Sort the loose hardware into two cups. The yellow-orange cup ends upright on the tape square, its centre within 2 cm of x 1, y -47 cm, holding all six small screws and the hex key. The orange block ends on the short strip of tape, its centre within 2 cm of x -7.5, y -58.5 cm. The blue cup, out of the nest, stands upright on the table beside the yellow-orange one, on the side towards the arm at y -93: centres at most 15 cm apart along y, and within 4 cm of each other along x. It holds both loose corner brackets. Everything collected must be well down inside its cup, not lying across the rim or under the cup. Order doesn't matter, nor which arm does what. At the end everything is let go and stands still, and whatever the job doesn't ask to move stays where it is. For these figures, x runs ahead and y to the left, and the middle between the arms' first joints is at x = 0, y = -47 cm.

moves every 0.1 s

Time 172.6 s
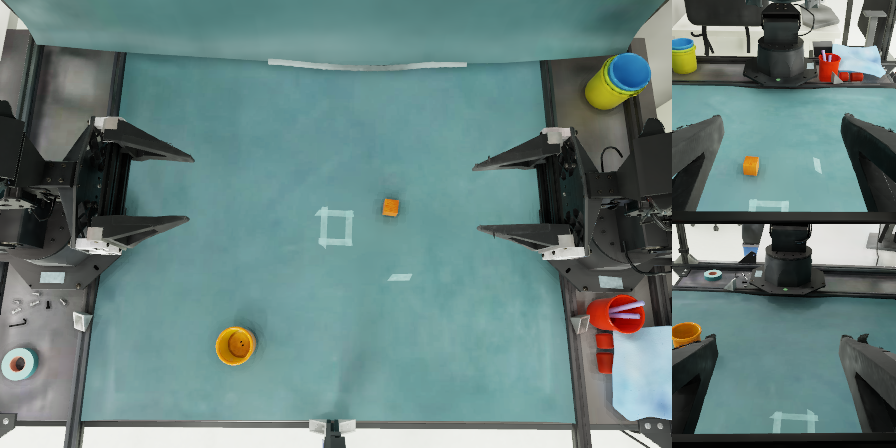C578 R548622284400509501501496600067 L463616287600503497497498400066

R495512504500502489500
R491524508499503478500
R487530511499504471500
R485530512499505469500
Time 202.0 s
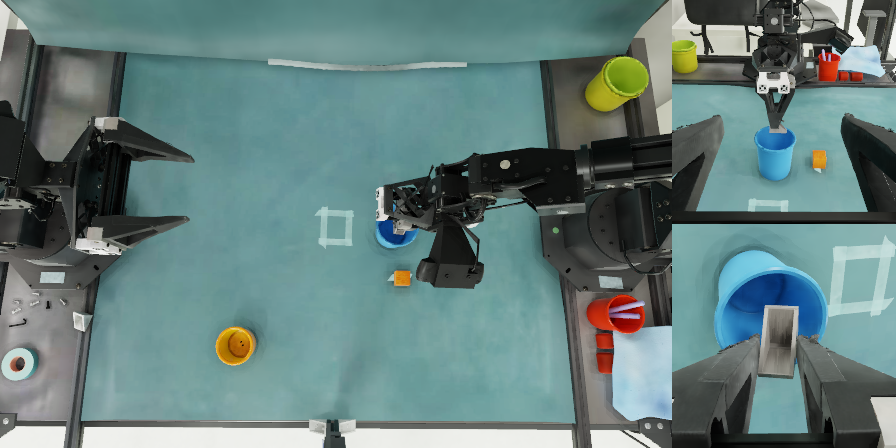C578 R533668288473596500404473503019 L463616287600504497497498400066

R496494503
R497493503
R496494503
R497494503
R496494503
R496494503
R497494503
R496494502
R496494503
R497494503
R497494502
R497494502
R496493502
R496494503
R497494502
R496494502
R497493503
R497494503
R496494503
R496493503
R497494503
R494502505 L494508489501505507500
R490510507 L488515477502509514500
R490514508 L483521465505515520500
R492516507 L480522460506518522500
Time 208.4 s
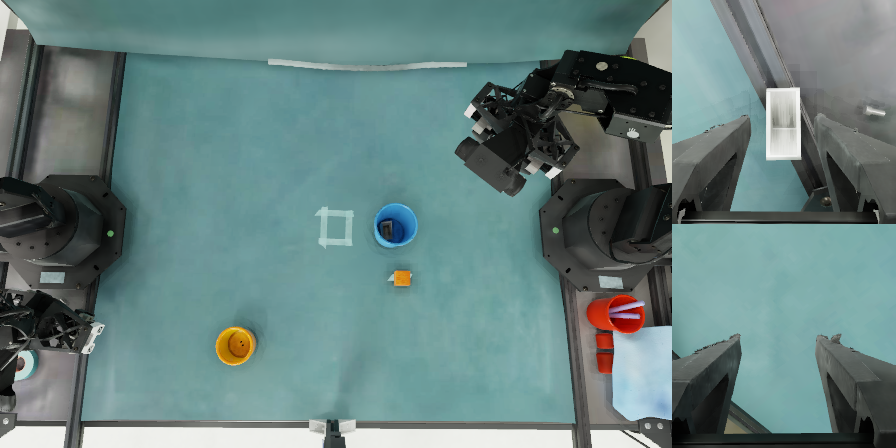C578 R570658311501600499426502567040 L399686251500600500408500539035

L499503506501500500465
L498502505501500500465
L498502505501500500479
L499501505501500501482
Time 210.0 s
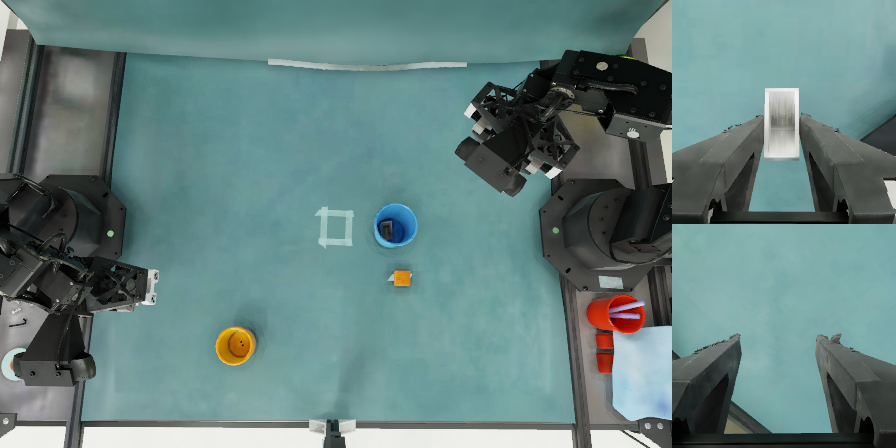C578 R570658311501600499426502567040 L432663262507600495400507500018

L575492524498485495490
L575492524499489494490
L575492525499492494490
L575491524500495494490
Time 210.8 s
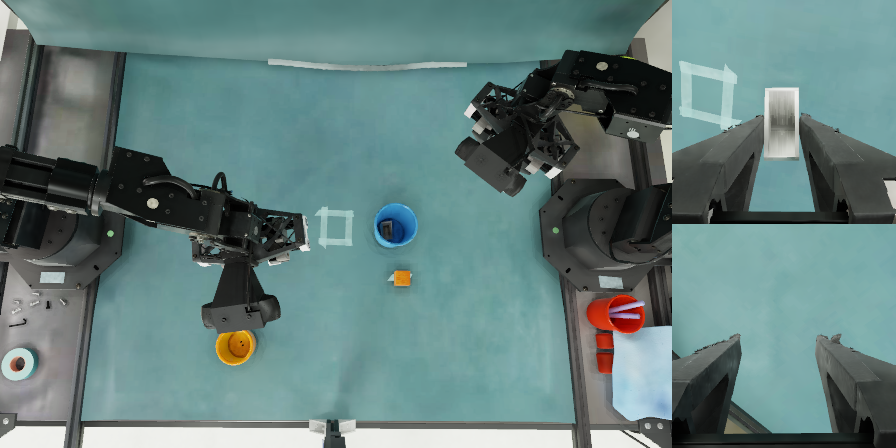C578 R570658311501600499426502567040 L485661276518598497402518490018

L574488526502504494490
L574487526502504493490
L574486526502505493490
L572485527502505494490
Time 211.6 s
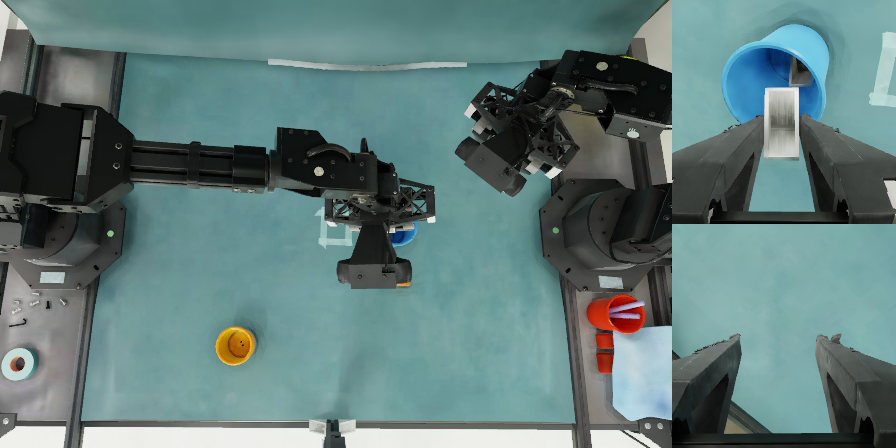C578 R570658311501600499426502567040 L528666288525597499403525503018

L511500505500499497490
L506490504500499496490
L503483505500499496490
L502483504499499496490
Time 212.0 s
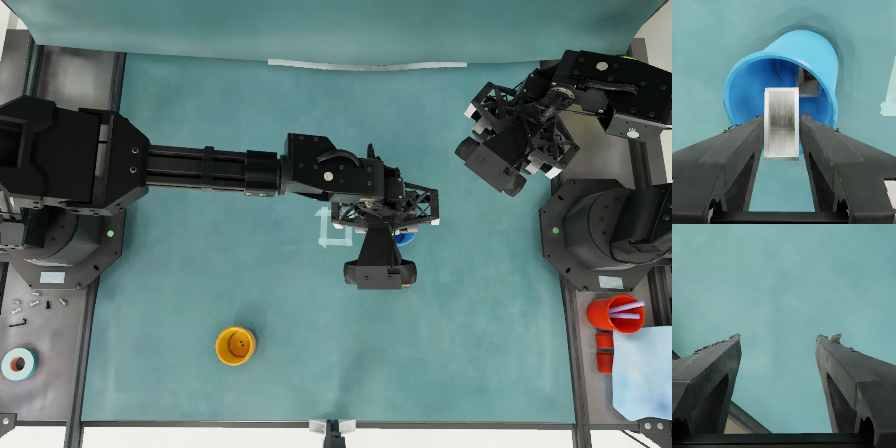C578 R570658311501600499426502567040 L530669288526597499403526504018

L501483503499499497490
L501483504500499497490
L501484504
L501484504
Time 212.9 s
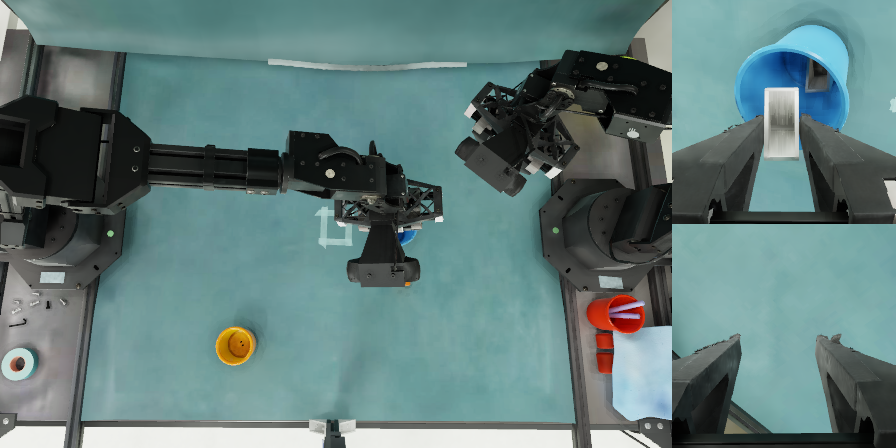C578 R570658311501600499426502567040 L531669289527596499404527503018

L509509505
L507509502
L506508501
L504504501
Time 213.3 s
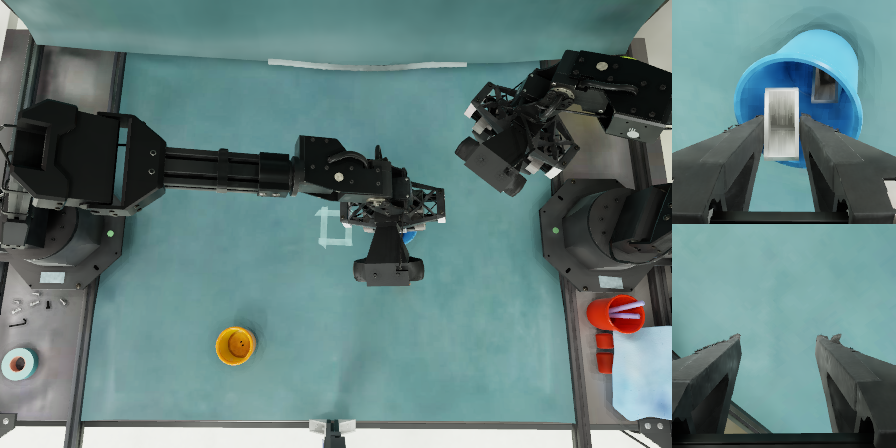C578 R570658311501600499426502567040 L533673289527596500404527503018

L503500501
L502496501499500499514
L502495502499500499505
L501495502
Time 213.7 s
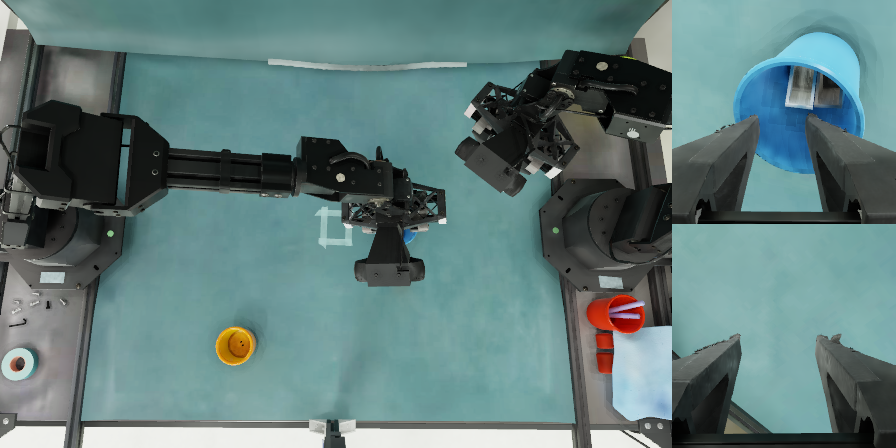C578 R570658311501600499426502567040 L534674289527596499404527503024

L501496501
L496482502499496500500
L492470502498492500500
L478454496496488500500
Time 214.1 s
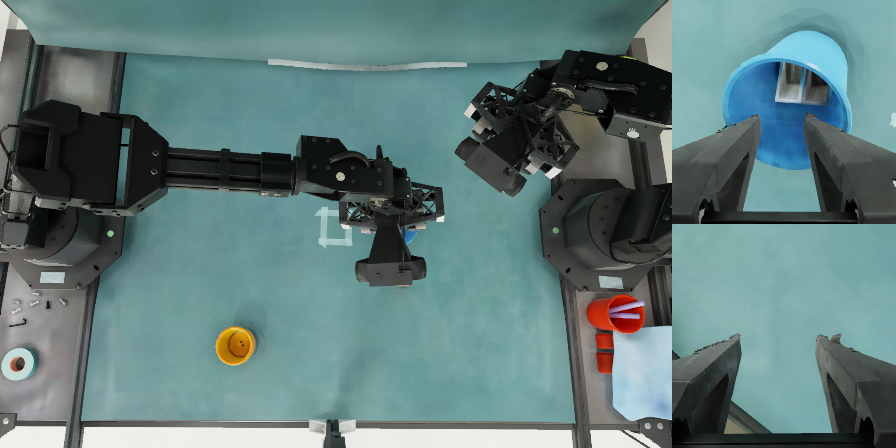C578 R570658311501600499426502567040 L531672289524597499403524497023

L465442491495485500500
L448452480495485500500
L436471472495487502500
L431485465495489502500
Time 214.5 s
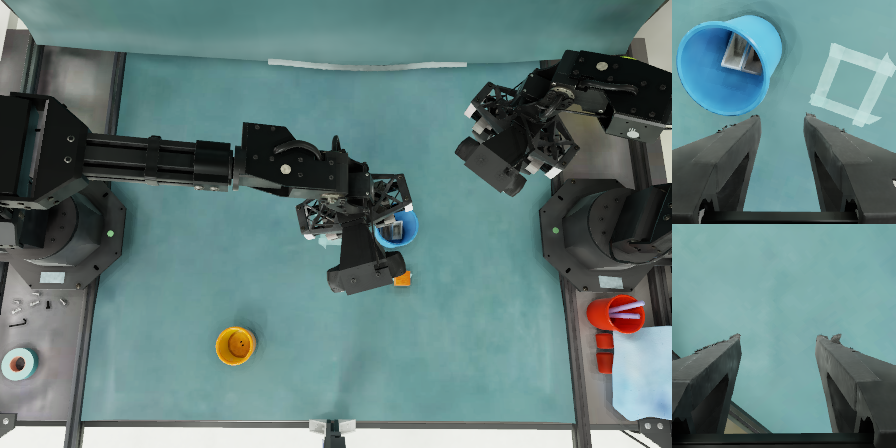C578 R570658311501600499426502567040 L514660285522598498405521476023

L430489464495490502500
L430491466496490502504
L429492467496490503500
L428494467496492504500
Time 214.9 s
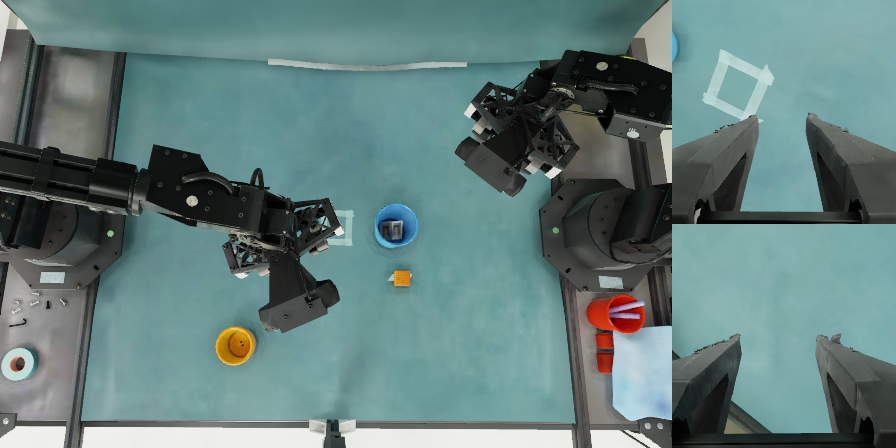C578 R570658311501600499426502567040 L490657274518598496409516462026

L429496468497493504500
L428497469497495504500
L427499469498496505500
L427499471498498505500
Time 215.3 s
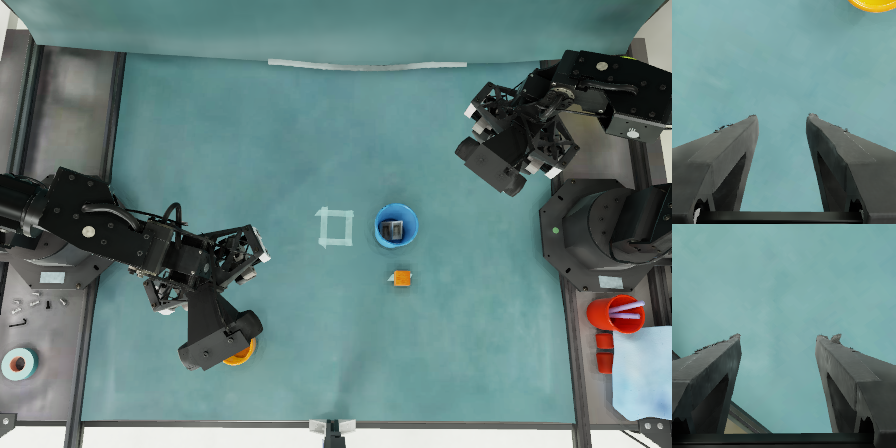C578 R570658311501600499426502567040 L466655263514599494411510455026

L426501473499500506500
L426501476500502505500
L425501478500503505500
L424502482501507506505
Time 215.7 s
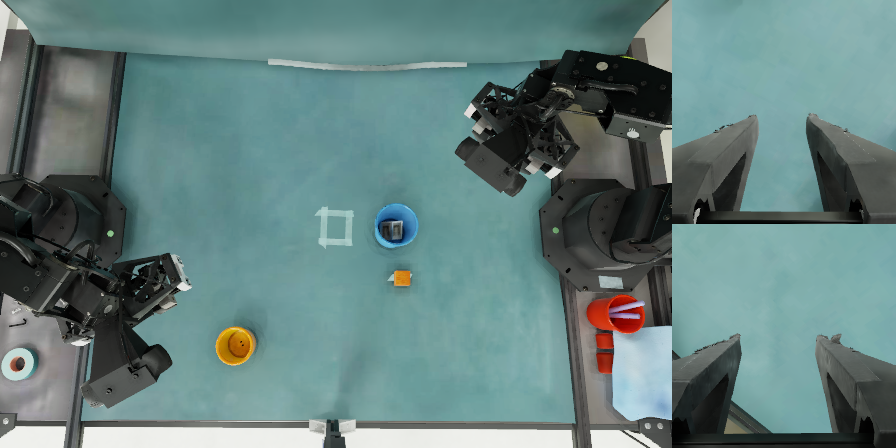C578 R570658311501600499426502567040 L440654255510599493411506455027

L424503485502509506505
L424504488503513506500
L424504490503516505500
L424504495504521504500
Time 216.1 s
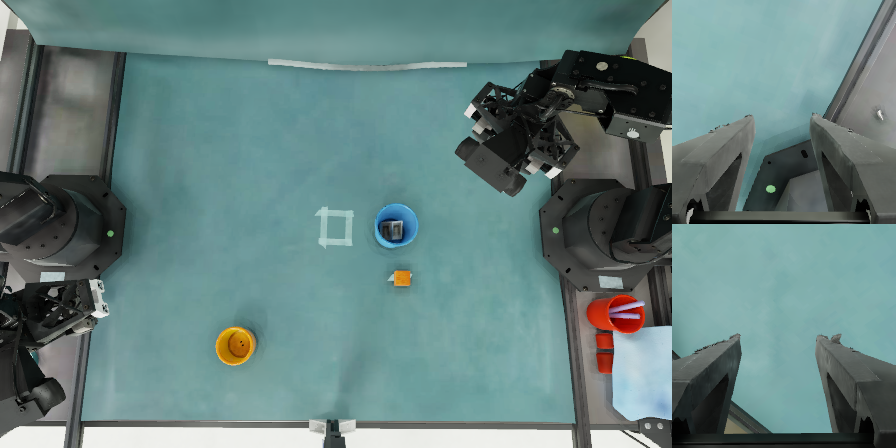C578 R570658311501600499426502567040 L414653250504600493405502470030

L424504498505524504500
L424504499506528503500
L425505501507530502500
L433509502507528500500
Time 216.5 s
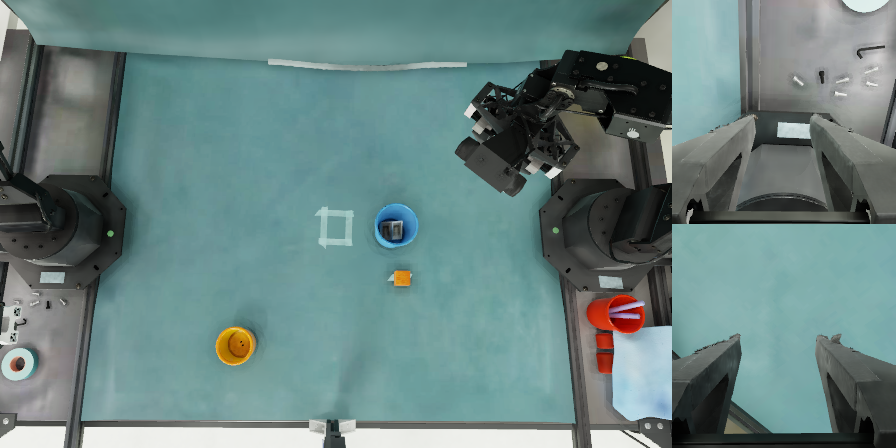C578 R570658311501600499426502567040 L390652249500600495400500498030

L441513501506524499500
L464521500504514499500
L482528500503506499500
L495523501503500499500
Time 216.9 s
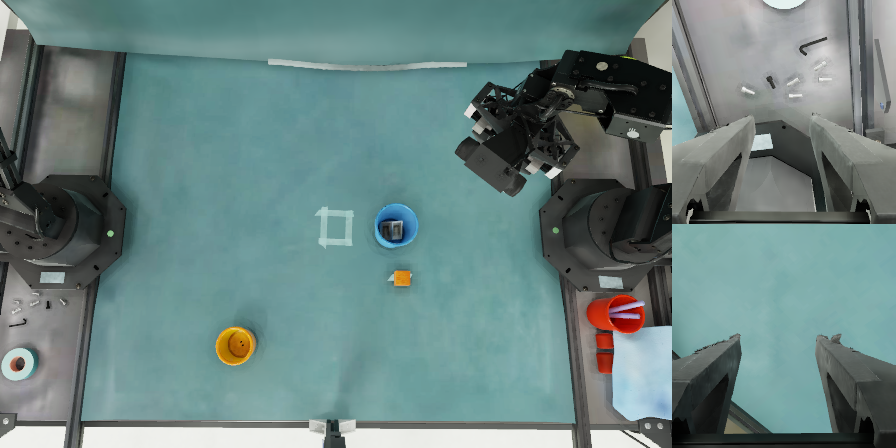C578 R570658311501600499426502567040 L374657249499600498402499518030

L499515503503500499500
L500509504503500499500
L501507504503500498500
L501507504503500498500
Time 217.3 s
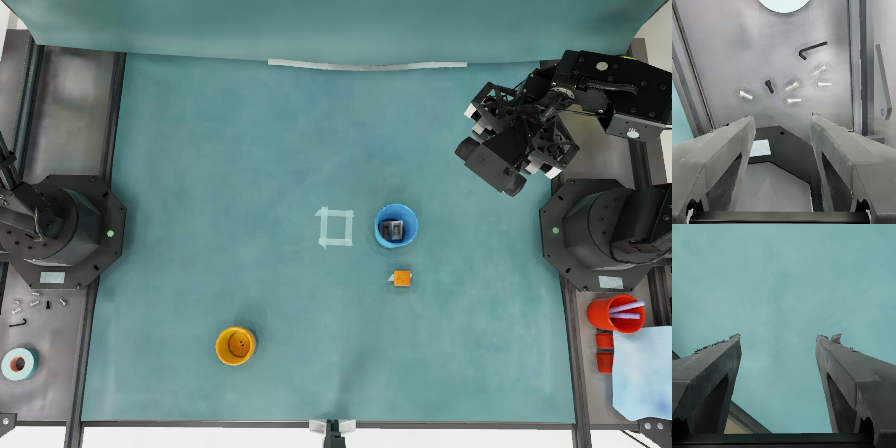C578 R570658311501600499426502567040 L374659248499600498401499517030

L501506504503501499500
L501506504503501499500
L501507505504501499500
L498512504503512498500
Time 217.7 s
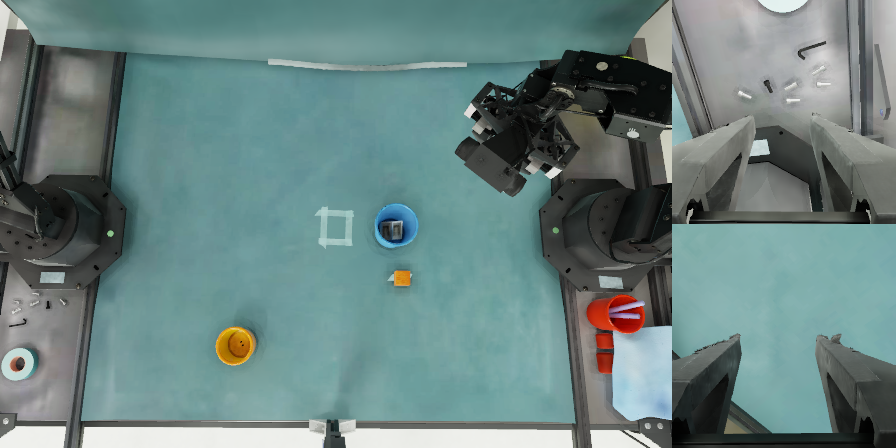C578 R570658311501600499426502567040 L374659249499600498401499517030

L496517503503524498500
L494520503503531498500
L493521504503532498500
L494523505503532498495
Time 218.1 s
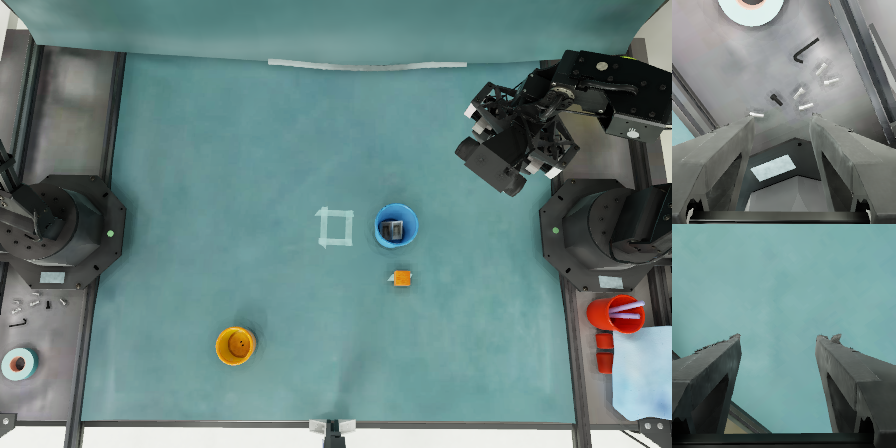C578 R570658311501600499426502567040 L372664248499600498415500552030

L494522504502532498495
L495523504502532498493
L496523504503532498500
L496523505503532498494
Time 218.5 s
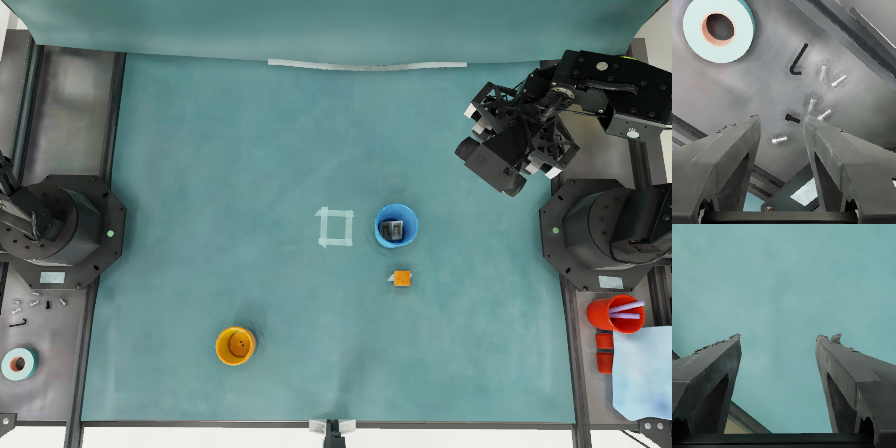C578 R570658311501600499426502567040 L369670248499600498442501582023

L496523505503531498500
L496529506503523498500
L496535506503514499500
L497538506503506499500
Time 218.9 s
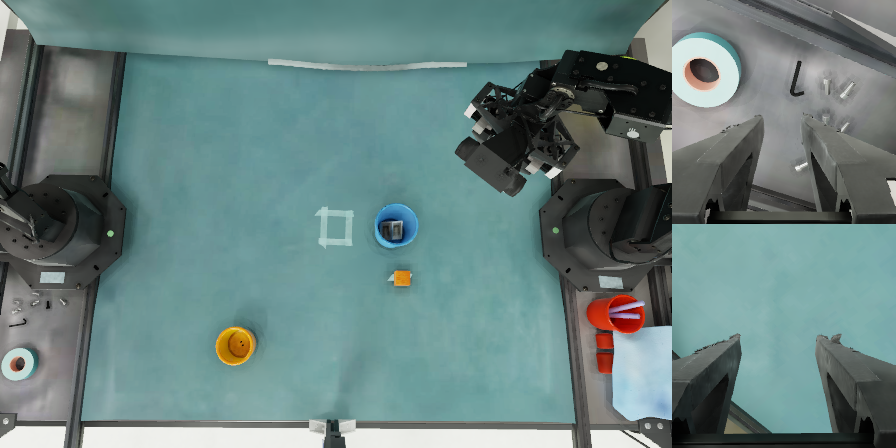C578 R570658311501600499426502567040 L367678248499600498464501593020

L499539507503502499500
L501527507503501498500
L502515508503501498500
L502508508503501499500
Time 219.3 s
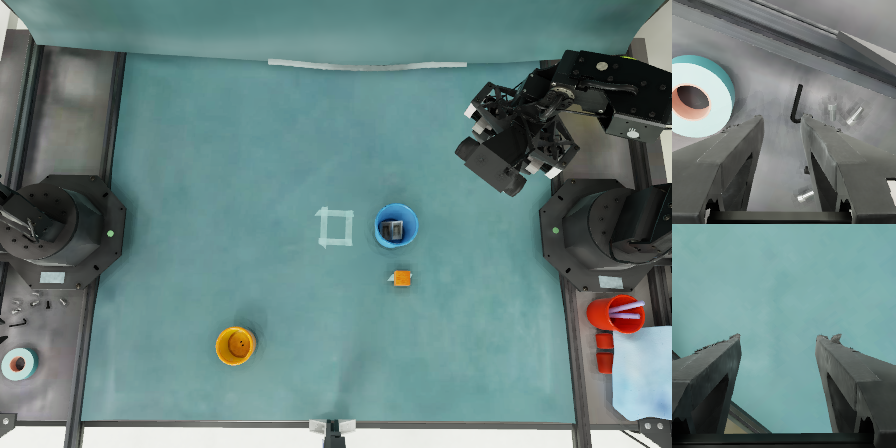C578 R570658311501600499426502567040 L367685247499600498465501594020

L503507509503500499500
L503507508503500499500
L503506508503501498500
L503506508503501498500
L503506508503501498500
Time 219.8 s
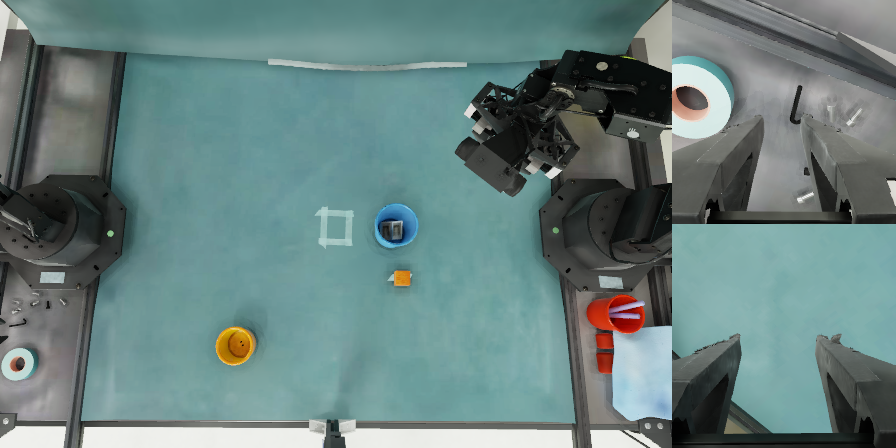C578 R570658311501600499426502567040 L366685247499600498465501594020

L503506508503501498500
L503506508503500499500
L503508510503500499500
L503510513503501498500
L503512513503501498500
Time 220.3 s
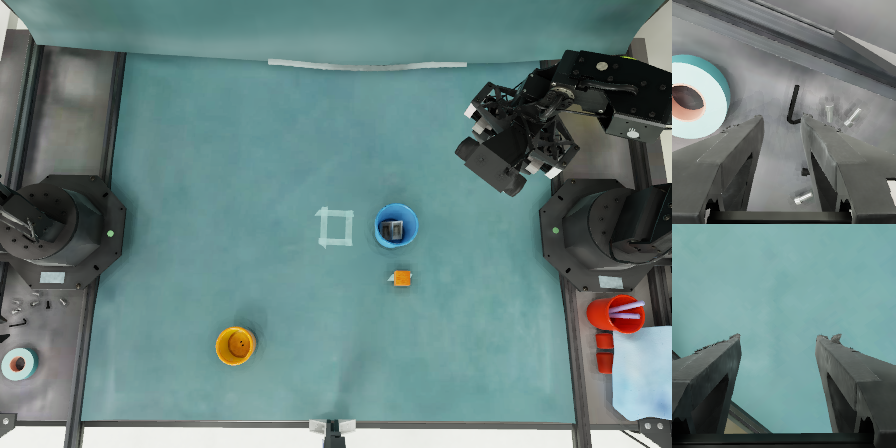C578 R570658311501600499426502567040 L367686248499600498465501594020

L503513514503501498500
L504512514503501499500
L504512514503501498500
L504513512503500498500
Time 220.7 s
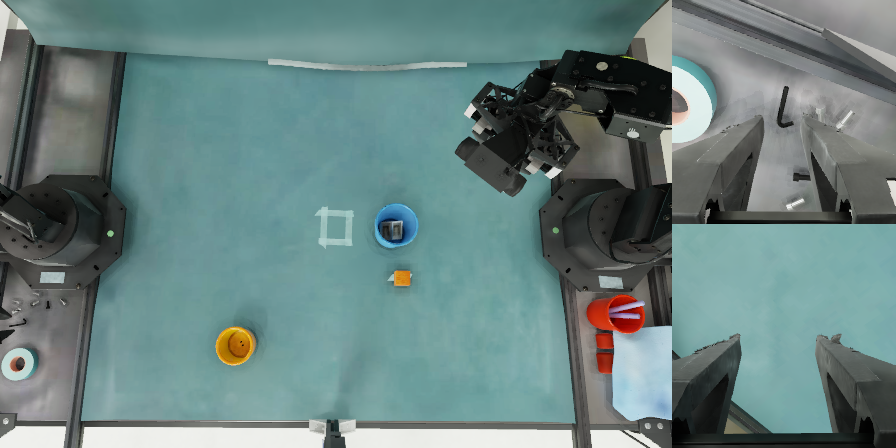C578 R570658311501600499426502567040 L367688250499600498466502594020

L504514511503500498500
L504512509503500499500
L504511508503501499500
L503512509503501498500
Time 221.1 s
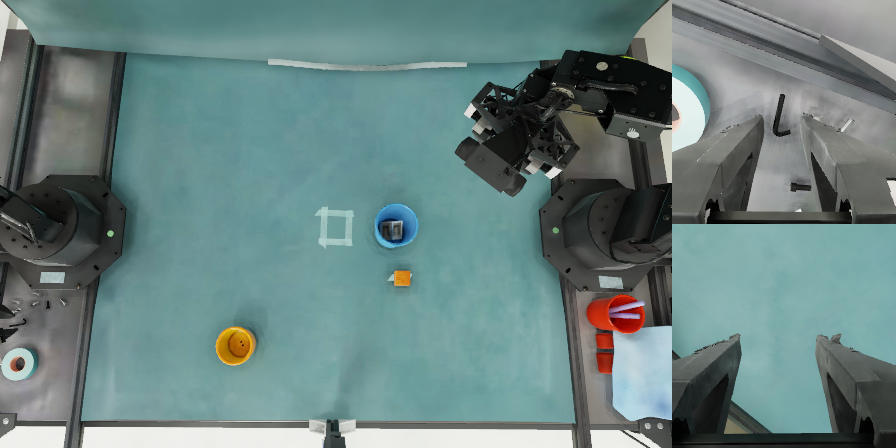C578 R570658311501600499426502567040 L367691250499600498466502594020

L504512509503500498500
L504511509503500498500
L504510509504500498500
L504509509504501498500
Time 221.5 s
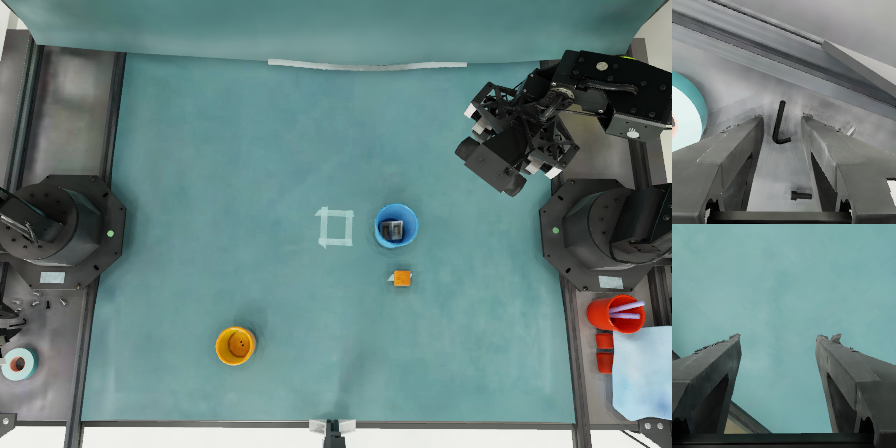C578 R570658311501600499426502567040 L367692250499600498465501594020

L504508509503501498500
L504508509503501499500
L504509510503501499500
L504509510503500498500
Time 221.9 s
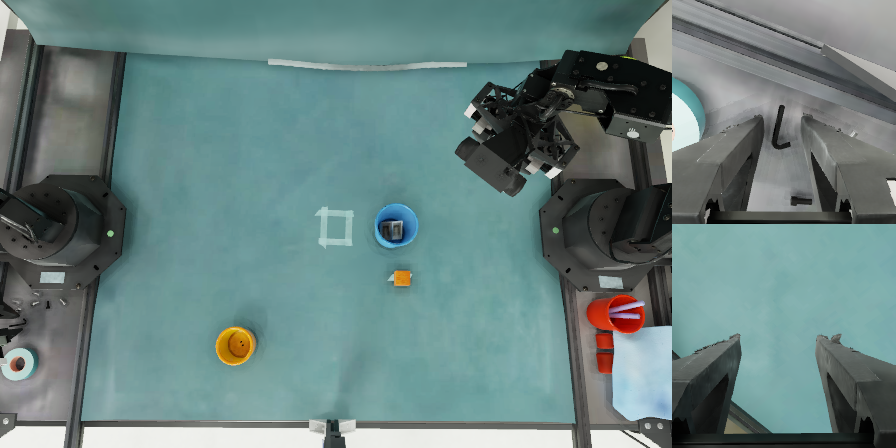C578 R570658311501600499426502567040 L366693250499600498466501594020

L504508509503500498500
L505508509503501498500
L505509509503501498500
L505509510503500498500
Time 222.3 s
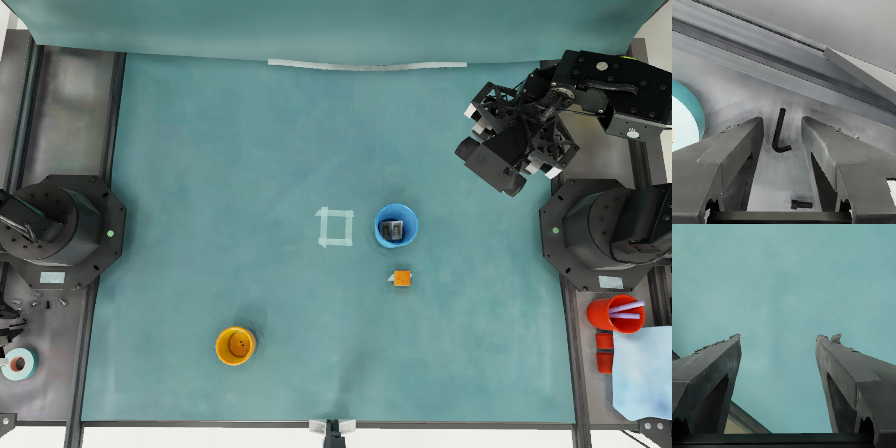C578 R570658311501600499426502567040 L366694250499600498465502594020

L500500500500500500500
L500500500
L501500501
L501501502
L502501502
L502502503
L502501503
L502502503
L502503504
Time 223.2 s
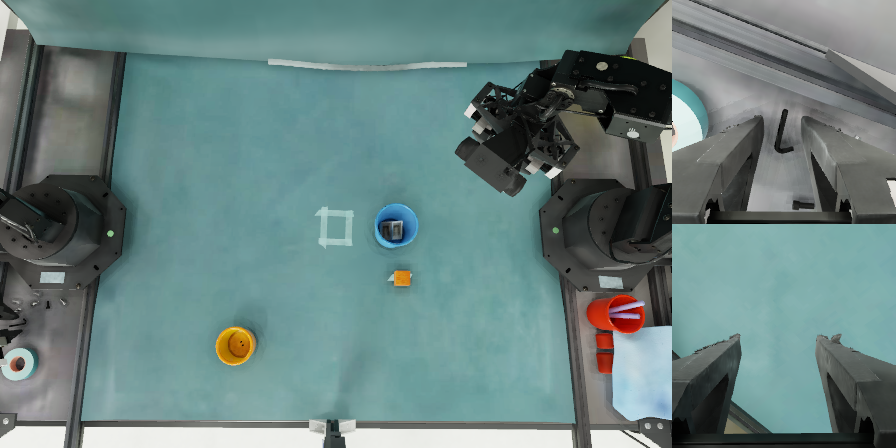C578 R570658311501600499426502567040 L366694250498600497465502594020

L503503504501500499480
L503503504502500499480
L503503505502500499492
L503503505502500499493
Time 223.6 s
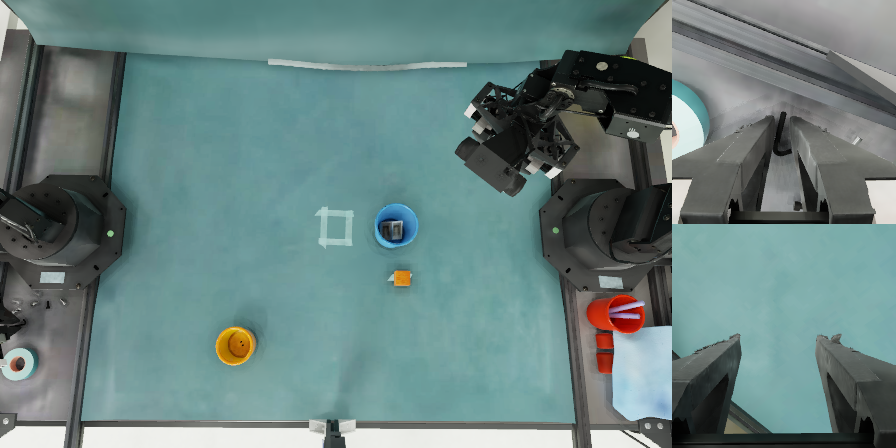C578 R570658311501600499426502567040 L366694250498600497465502594007

L503503505502500499493
L503503505502500499493
L503489505502501499493
L504475505502503499493
L508455504502503499493
L513442503
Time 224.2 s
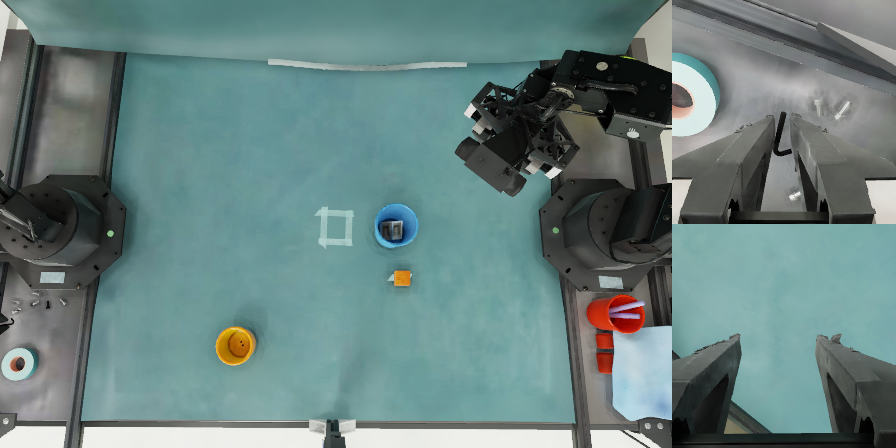C578 R570658311501600499426502567040 L367682250498600498469502595007

L533450501502488499493
L550462499502476499493
L561479498502468499493
L562490498502466499493
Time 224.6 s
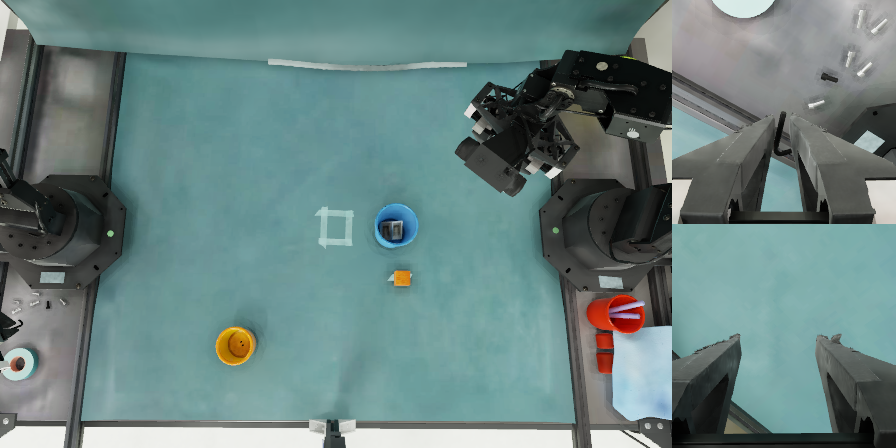C578 R570658311501600499426502567040 L384670248499600498443502582007

L563496498503466499493
L565498497503466500493
L569498497503468501493
L573499497503469501493
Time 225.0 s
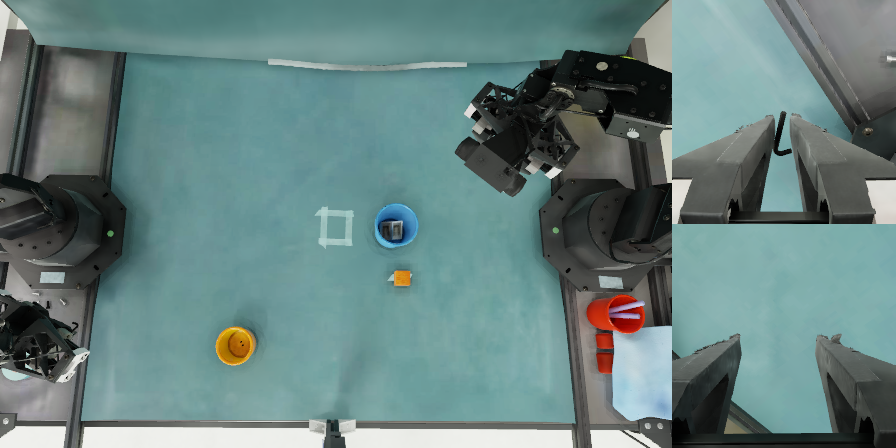C578 R570658311501600499426502567040 L408668246501600499415501553007

L575499495502474501493
L575499495502478501493
L575499495502483501493
L576499496502486501493
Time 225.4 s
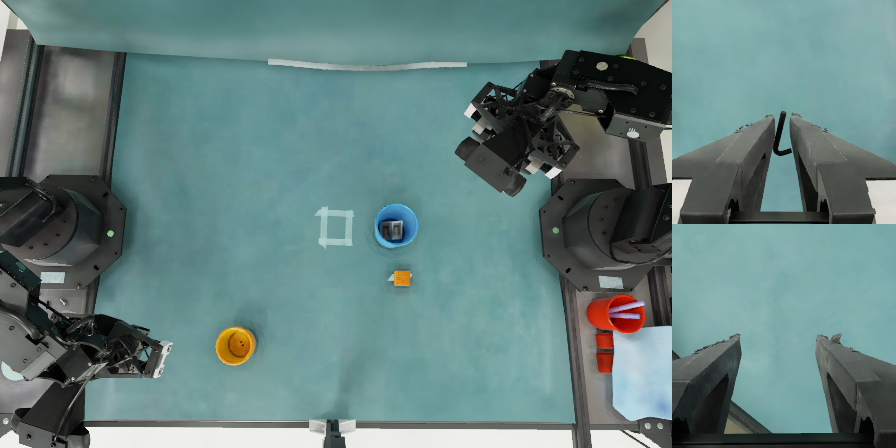C578 R570658311501600499426502567040 L431667243500600500405500530007

L575499496501490501493
L574498495501493502493
L562504497501495502493
L551510497501497501493
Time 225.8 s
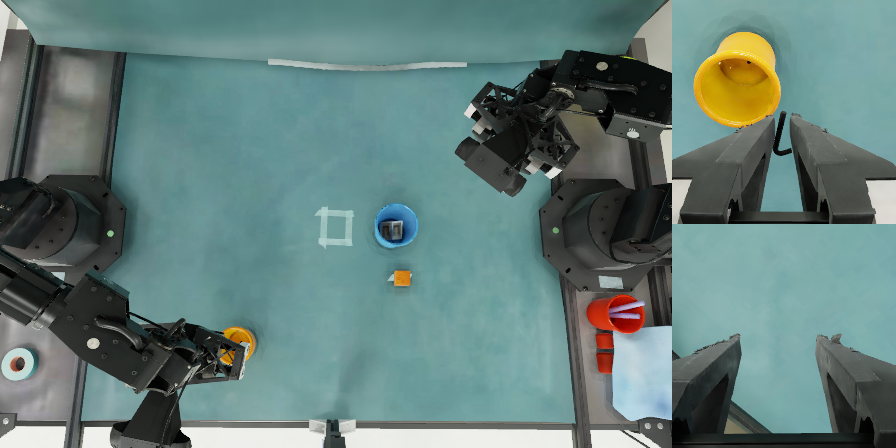C578 R570658311501600499426502567040 L459667241500600501402499520007

L530519498
L516524499
L506518500
L503508501
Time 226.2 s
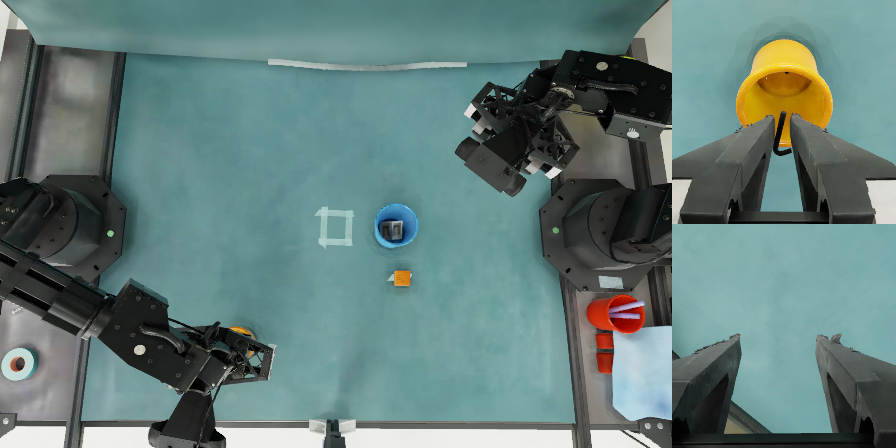C578 R570658311501600499426502567040 L465672240500600501402500519007

L500504502
L499503502
L499503502
L499503503
L499503503
L499503502
L498513504
L498523506
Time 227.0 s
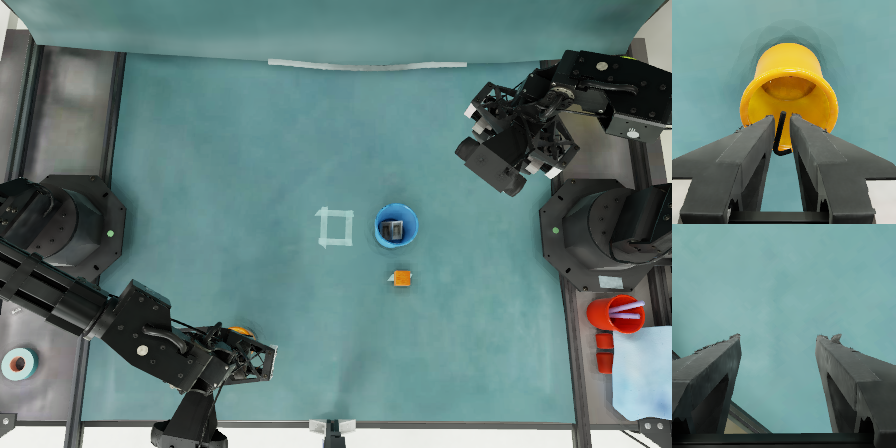C578 R570658311501600499426502567040 L466674239501600501402500520007

L497530507
L496531506
L495522506501500502514
L495513505501500502506
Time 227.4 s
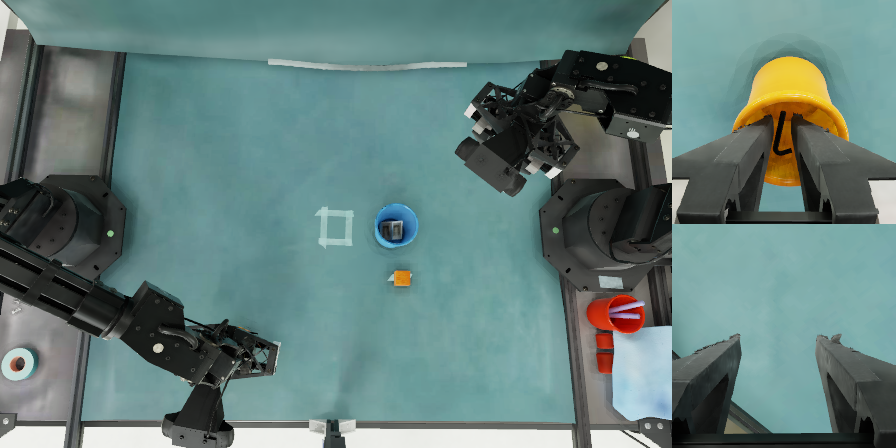C578 R570658311501600499426502567040 L466682240501600500402501519012

L496507505
L495505504
L495490504501493503500
L495475504501486503500
